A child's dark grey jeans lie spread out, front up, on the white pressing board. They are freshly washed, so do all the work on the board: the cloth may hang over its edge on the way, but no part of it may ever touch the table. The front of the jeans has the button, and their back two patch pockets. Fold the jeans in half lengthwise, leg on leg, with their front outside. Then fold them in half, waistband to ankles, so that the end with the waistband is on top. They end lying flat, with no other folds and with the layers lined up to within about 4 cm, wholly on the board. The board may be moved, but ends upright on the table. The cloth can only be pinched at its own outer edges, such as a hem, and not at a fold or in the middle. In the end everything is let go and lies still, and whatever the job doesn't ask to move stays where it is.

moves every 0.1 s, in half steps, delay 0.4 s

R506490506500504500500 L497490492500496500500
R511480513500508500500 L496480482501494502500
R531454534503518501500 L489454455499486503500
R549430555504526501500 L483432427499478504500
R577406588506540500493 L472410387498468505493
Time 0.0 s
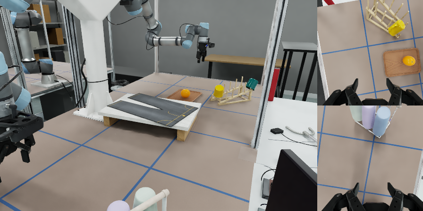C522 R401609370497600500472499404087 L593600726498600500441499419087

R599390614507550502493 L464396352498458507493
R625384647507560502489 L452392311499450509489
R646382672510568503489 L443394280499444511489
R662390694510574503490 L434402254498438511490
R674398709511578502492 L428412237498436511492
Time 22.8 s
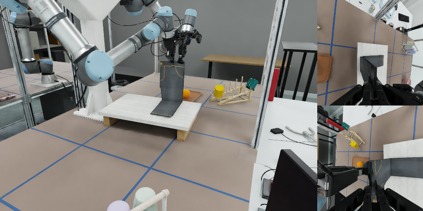C522 R522570587518589543467547418012 L534571589478588458470453417012

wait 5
R495498485 L495496487
R491498474502500499490 L491494474502500499490
R478498438504500499490 L479494440
R467502405506500498490 L466496408506500498490
R453512370509500497490 L454506372508500497490
R443522342511500496490 L444516344509500497490
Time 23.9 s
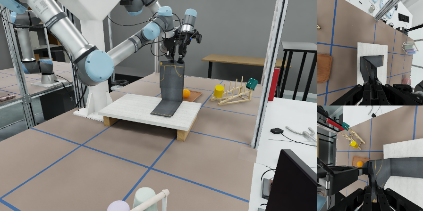C522 R522570587518588543467547418012 L534570589478588458471453417012

R437542325513500495490 L438534327509500497490
R432558314513502495490 L434552315509500497490
R432582316515502495490 L434574315511500496490
R433600318515502495490 L434592320511500496490
R437622329515500495490 L438614331511500496490
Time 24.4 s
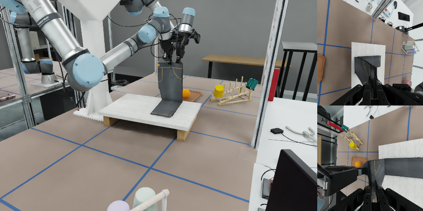C522 R517571572519587546468550419012 L529571574479589460470455416012

R440638339515500495490 L441630342511500496490
R449654357515500495490 L447646360509500497490
R454666372513500495490 L454658374509500497490
R463668394513500495490 L462660397509500497490
R469668411513500495490 L469660416509502497490
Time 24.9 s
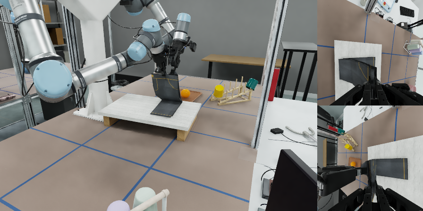C522 R508583546522582553469557424012 L520582547481592465469461413012

R475654434511500496490 L477646438508502497490
R479642452509500497490 L482632455508502497490
R484612467508500497490 L488604470
R488588479 L493580479
R492558488 L495550487
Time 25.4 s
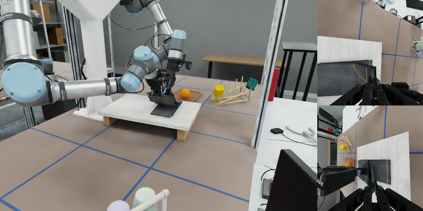C522 R502607527524577559471563428012 L514605529482594470469466411012

R494536494 L497530492
R495522498 L497516497
R497514499 L497508499
R498510501 L497504499
R498506501
